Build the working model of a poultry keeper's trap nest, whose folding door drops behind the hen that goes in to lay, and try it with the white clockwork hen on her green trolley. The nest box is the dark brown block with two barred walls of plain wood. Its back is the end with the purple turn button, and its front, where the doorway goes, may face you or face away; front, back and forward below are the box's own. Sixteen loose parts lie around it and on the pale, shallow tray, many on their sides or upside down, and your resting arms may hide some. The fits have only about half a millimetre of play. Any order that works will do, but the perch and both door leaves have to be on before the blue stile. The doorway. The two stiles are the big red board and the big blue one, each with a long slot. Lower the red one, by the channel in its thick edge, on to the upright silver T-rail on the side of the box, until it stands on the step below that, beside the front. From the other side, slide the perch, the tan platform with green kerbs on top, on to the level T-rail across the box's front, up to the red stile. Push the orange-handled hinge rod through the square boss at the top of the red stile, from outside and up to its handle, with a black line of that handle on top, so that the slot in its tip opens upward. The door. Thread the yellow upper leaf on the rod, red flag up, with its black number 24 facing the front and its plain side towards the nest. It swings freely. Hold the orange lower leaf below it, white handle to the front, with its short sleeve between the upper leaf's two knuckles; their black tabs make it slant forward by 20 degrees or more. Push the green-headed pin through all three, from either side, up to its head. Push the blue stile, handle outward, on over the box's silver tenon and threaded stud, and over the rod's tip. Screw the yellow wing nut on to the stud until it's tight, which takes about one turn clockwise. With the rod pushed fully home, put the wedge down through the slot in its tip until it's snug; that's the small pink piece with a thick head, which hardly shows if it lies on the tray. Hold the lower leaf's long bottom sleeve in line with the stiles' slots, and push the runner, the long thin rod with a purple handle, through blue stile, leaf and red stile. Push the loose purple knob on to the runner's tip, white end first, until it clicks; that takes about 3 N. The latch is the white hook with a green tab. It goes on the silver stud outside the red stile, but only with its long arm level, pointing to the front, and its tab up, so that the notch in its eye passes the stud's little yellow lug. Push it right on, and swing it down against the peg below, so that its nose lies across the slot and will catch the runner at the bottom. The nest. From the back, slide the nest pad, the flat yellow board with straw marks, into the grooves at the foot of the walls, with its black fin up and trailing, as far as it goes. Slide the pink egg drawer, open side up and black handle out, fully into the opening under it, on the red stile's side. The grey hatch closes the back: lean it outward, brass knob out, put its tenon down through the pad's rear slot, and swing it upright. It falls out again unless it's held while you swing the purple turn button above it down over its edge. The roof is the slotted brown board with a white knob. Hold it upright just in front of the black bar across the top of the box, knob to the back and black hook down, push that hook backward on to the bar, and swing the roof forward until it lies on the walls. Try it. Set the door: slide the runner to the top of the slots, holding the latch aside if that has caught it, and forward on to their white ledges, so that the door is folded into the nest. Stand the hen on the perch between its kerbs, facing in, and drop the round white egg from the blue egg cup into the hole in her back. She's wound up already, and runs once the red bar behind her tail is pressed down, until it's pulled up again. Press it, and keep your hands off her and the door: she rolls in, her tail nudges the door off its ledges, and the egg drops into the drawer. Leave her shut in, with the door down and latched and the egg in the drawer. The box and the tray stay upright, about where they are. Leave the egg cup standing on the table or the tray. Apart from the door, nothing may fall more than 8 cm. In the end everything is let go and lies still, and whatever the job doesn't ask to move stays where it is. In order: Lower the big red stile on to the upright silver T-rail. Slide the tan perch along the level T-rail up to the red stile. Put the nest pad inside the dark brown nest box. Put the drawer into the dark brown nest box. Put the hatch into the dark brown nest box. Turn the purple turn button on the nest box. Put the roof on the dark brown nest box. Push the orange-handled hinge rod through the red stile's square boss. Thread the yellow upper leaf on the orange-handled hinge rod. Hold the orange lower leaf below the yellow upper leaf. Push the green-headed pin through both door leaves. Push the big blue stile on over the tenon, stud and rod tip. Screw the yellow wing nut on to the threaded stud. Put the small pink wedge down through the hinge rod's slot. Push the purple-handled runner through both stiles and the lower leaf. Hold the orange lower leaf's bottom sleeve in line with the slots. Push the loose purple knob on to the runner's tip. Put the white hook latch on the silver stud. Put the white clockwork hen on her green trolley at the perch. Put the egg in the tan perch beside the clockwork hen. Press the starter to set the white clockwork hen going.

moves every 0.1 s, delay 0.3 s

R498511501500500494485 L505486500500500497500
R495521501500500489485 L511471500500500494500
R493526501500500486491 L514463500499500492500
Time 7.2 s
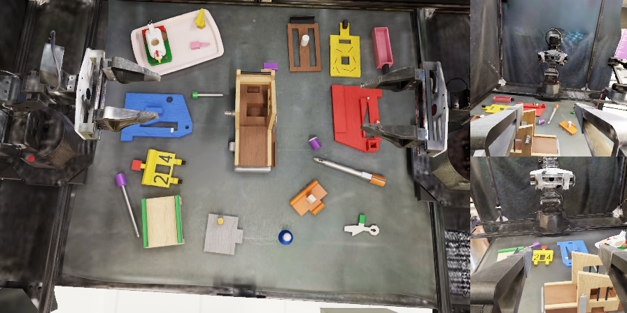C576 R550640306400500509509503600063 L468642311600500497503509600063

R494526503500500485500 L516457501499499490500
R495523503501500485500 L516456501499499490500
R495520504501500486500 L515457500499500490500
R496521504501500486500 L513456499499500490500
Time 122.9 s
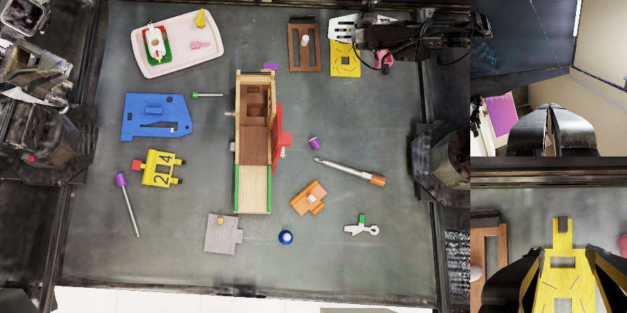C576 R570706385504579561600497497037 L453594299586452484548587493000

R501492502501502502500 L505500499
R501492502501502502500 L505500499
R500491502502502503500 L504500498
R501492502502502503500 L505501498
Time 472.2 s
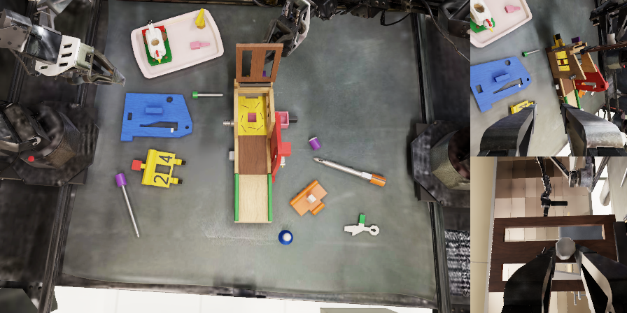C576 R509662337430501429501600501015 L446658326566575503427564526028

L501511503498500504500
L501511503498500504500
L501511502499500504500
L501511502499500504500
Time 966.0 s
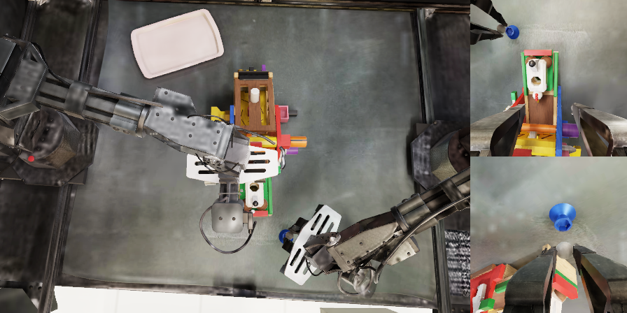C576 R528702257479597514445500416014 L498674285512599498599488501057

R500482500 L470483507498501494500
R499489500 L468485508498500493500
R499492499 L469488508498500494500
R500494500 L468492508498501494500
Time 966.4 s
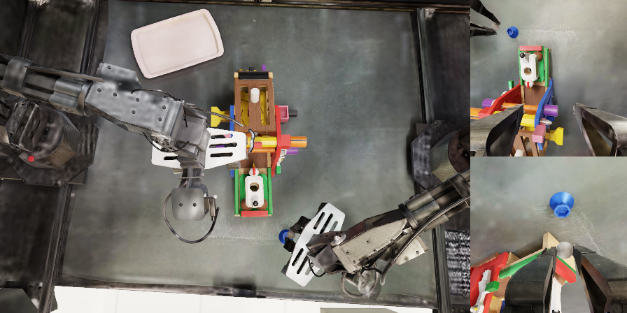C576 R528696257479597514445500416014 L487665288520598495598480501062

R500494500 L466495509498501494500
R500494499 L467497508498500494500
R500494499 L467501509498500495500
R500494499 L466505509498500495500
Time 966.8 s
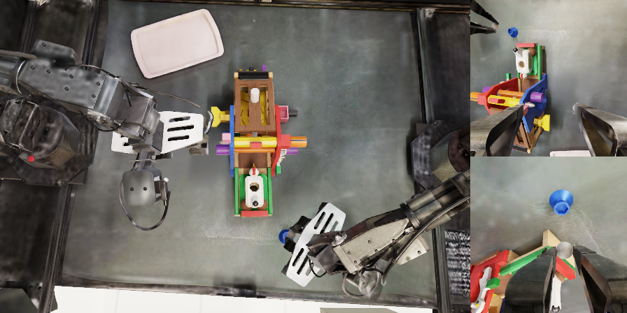C576 R528696257479597514445500416014 L475659291530595492595470502062

R499494500 L470507508498501495500
R500494499 L470511508498501495500
R500494499 L471514507498500496500
R500494499 L475515507499500497500
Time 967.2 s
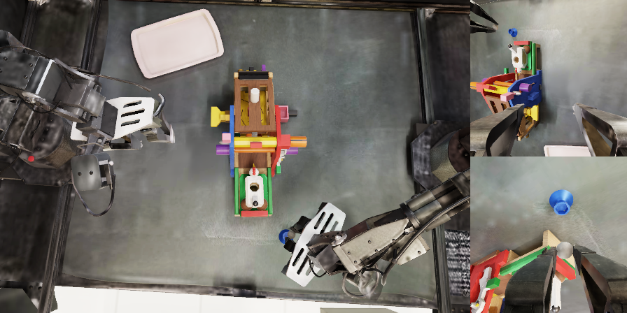C576 R528696257479597514445500416014 L462656295540591489592460503062

R500494499 L485513503
R500494499 L490514502500500500500
R500494499 L491516502500500500500
R500494499 L491515501500500500500
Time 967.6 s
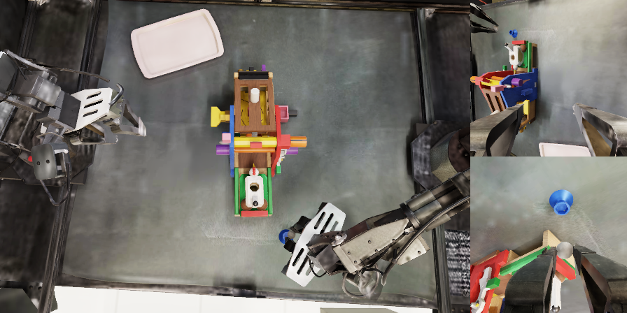C576 R528696257479597514445500416014 L451658298547587487588453504062

R500494499 L493514501500500501500
R499495499 L495514500500501501500
R499497500 L496513499
L497512500501501502500
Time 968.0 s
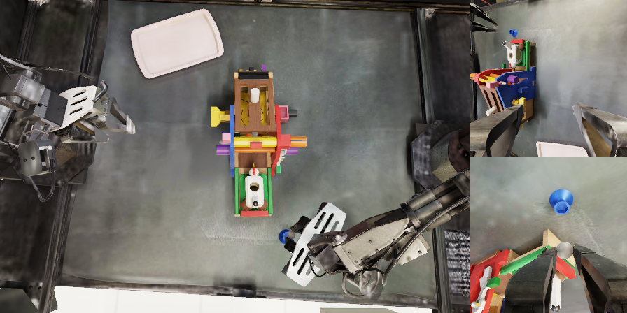C576 R528695257479597514445500416014 L447660299551585486586449505062

L497511500501500502500
L497512500
L500511499
L502509497501501503500
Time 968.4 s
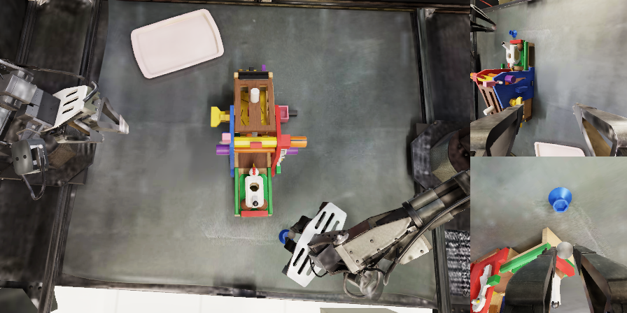C576 R527695257478597514445499416014 L444661300553583485585447506062

L503508497501501503500
L503509497501501503500
L504508497501501504500
L504508497501501504500
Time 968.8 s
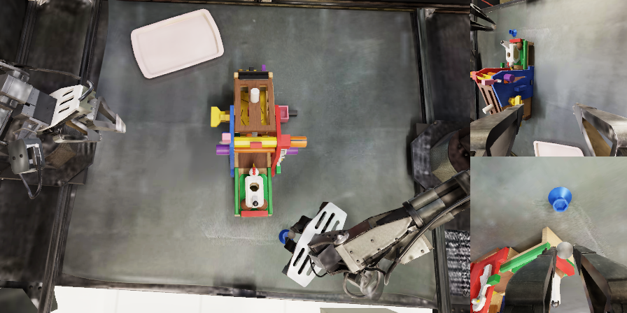C576 R527694257478597513445499416014 L443662300554583485584446506062

L504508498501500504500
L505508498502500504500
L505508498502500504500
L504508498501500504500
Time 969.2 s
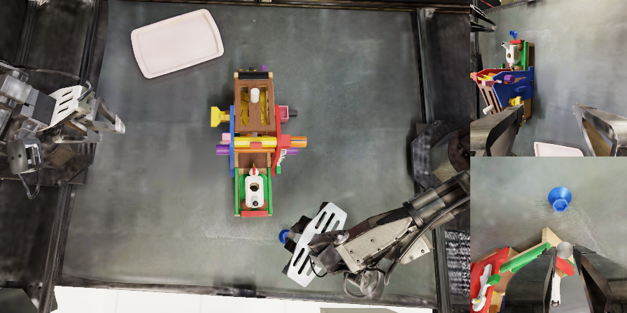C576 R527694257478597513445499416014 L443662300555582485584446506062

L504508497501501504500
L504508497501500504500
L504509498501500504500
L504508498501500504500
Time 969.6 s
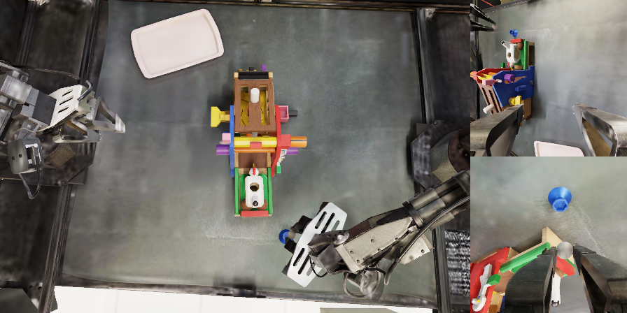C576 R527694257478597513445499416014 L443662300555582485584446506062

L504508498502501504500
L504508498502501504500
L504508498501500504500
L504507498501500504500
L504507498501500504500
L504507498502501504500
L504508498502501504500
L504508498502501504500
L504508498501500504500
L504508498502500504500
L504507498502501504500
L504508498501501504500
L504508498501500504500
L504508498501500504500
L504508498502500504500
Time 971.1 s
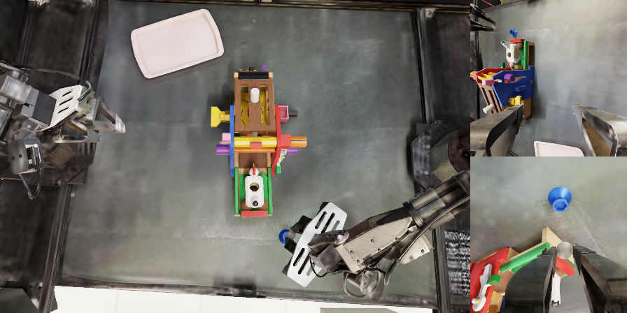C576 R527694257478597513445499416014 L443662300555582485584446505062

L504508498501500504500
L504508497501500504500
L504507497501500504500
L504508498502501504500
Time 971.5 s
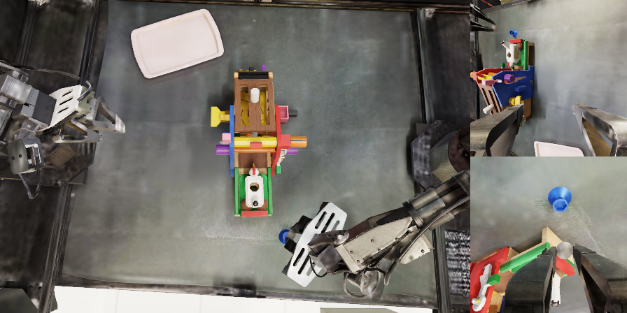C576 R527694257478597513445499416014 L443662300555582485584445506062

L504508498501501504500
L504508497501501504500
L504508498501500504500
L504508498501500504500
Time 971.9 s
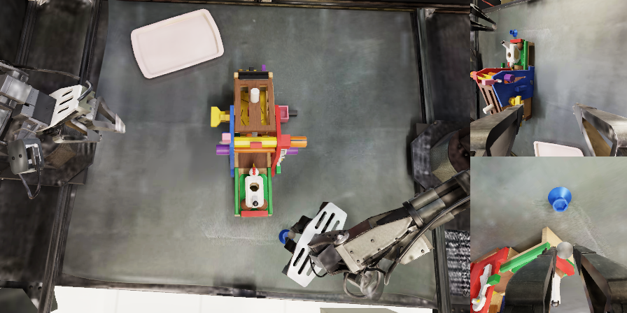C576 R527694257478597513445499416014 L443662300555582485584446506062

L504507498502500504500
R502483511499507499500 L505507498502500504500
R503465521497515498500 L504508498501500504500
R504451530495520497500 L504508498501500504500
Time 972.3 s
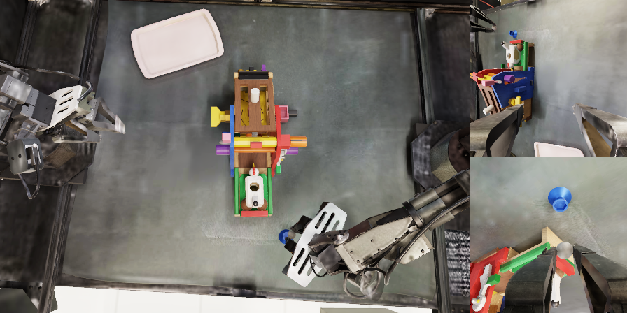C576 R527694257478597513445499416014 L443662300555582485584446506062

R506447534495522497500 L505507497501501504500
R507452532494522496500 L504508498502501504500
R507458529494521496500 L504508498502500504500
R494480526493521496500 L504508498501500504500
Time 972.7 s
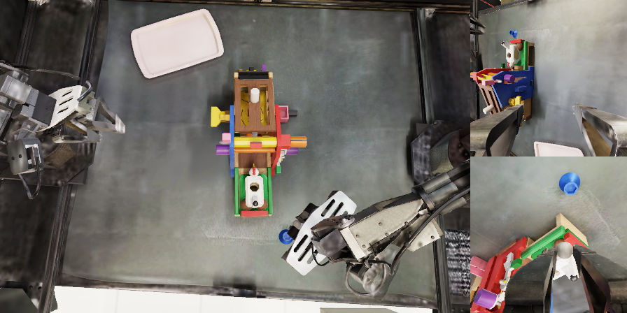C576 R529680264484598513431499428014 L443662300555582485584446506062

R481498523493521496500 L504508498501500504500
R473517519493519496500 L504508498501500504500
R471527518495517496500 L504508498502501504500
R471530515495514497500 L504508498502501504500
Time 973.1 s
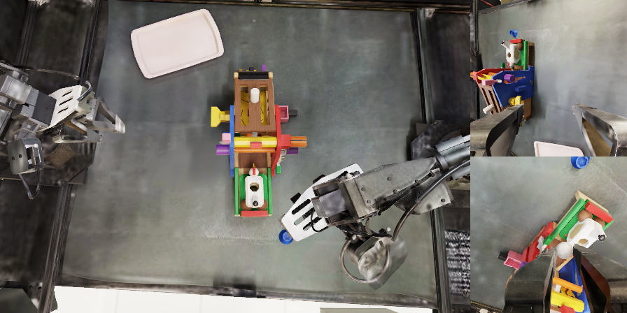C576 R528670273491599508416497447014 L443662300555582485584446506062

R473529514496513497500 L504508498502500504500
R476527513496512498500 L504508498501500504500
R480524512497510498500 L504508497501501504500
R483520511497508499500 L504507498501501504500
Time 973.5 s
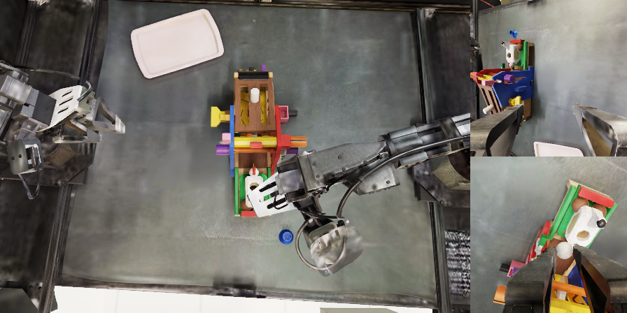C576 R519679278497600504408498462014 L443662300555582485584446506062

R489514507498506499500 L504508498502500504500
R490512506499504500500 L504508499502500504500
R491512504499503499500 L504508498501500504500
R491511505499504500500 L504508498501501504500
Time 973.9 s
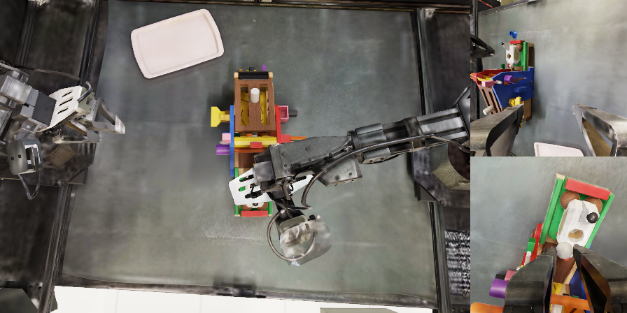C576 R513685280499600501405499470014 L443662300555582485584446506062

R493510505499504500500 L504507498501500504500
R493510505500503500500 L505507498501500504500
R493510505499503500500 L504508498502500504500
R493510505499503499500 L504507498501500504500
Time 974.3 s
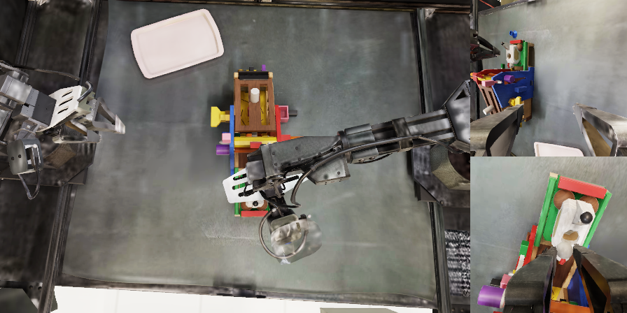C576 R511688281499600501404499472014 L443662300555582485584446506062

R494508505499503499500 L504508498501500504500
R496505504 L504508498502501504500
R497504504 L504508498502501504500
R498503503 L504508498502500504500
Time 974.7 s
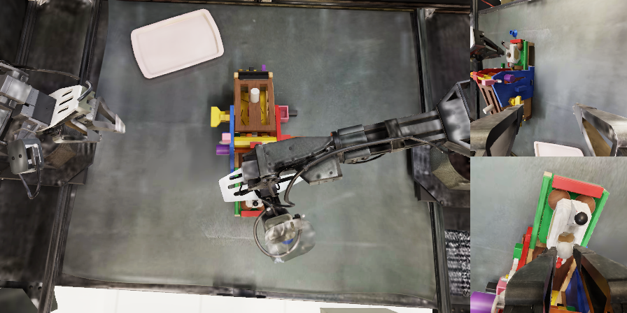C576 R509690281499600500404499472014 L443662300555582485584446506062

R498503504 L504508498501500504500
R498502503 L504508498501501504500
R498502504 L504507497501501504500
R498503503 L504507498501500504500
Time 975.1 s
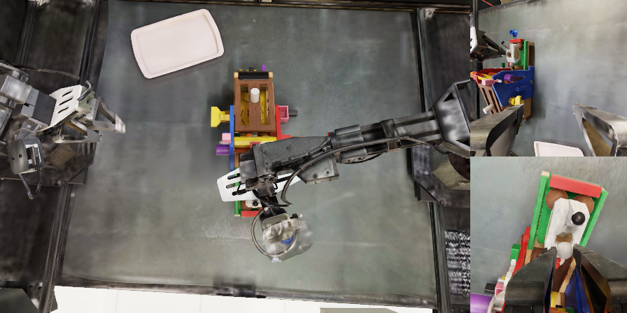C576 R509691281499600500404499473014 L443662300555582485584445506062

R498503503 L504508498501500504500
R499502503 L504508498502500504500
R499502502 L505507498502500504500
R500502502 L504508498501500504500
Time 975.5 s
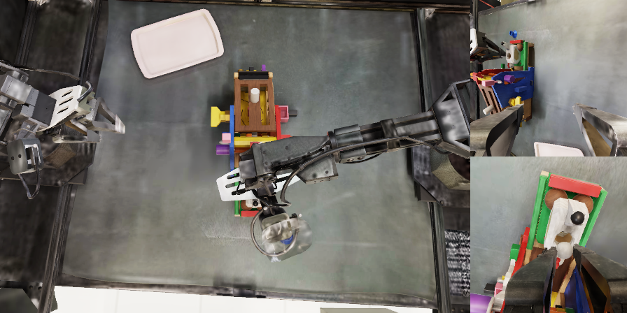C576 R509691281499600500404499473014 L443662300555582485584446506062

R500502502 L504508497501500504500
R499502502 L504508497501501504500
R500502502 L504508497501501504500
R500502502 L504508498501500504500
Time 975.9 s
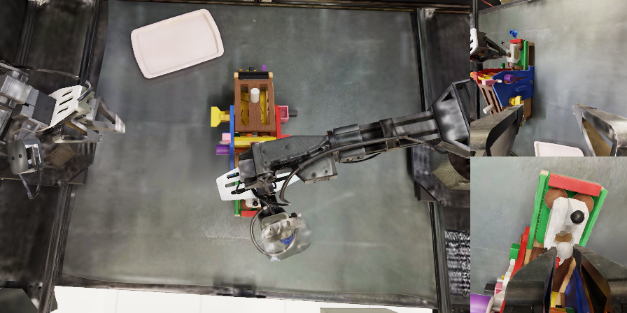C576 R509691281499600500404499473014 L443662300555582485584445506062

R500502502 L504508499502500504500
R500502502 L504508499502500504500
R500502502 L504508498501500504500
R500502501 L504508498501500504500
R500502502 L504508498501500504500
